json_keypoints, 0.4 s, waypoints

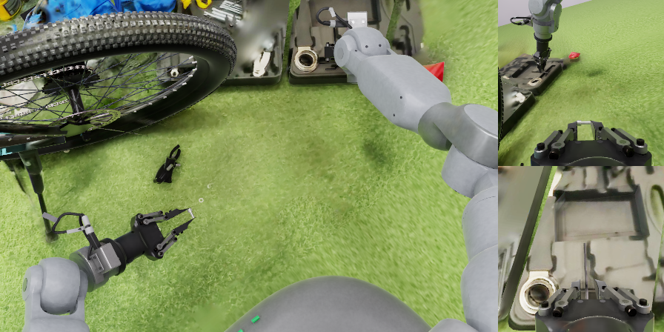R 575 -556 60, 38 -26 -89, -56 -83 0, 20. L 431 -38 202, 0 -86 -50, -97 13 -22, 19. Camera 159 18 1390, 23 -17 -96, -60 -80 0
{"right": {"points": [529.3, -524.2, 166.7, 586.4, -539.5, 60.4, 563.9, -572.3, 60.5]}, "left": {"points": [430.7, 65.4, 262.2, 412.0, -35.8, 197.4, 450.2, -40.7, 206.1]}}

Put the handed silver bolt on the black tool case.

{"right": {"points": [504.7, -504.1, 230.2, 568.6, -510.7, 126.8, 547.3, -545.2, 123.8]}, "left": {"points": [430.7, 65.6, 262.1, 417.1, -36.3, 198.4, 445.2, -39.9, 204.9]}}
